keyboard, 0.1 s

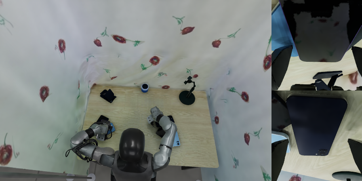R 213 1166 397, 39 92 -3, -26 14 96, 81. L -215 1169 349, -14 90 41, -96 -23 17, 82. Camera 1206, 1 87 48, 100 -1 0

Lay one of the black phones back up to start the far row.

R> d3 s1 i1 e1 x1
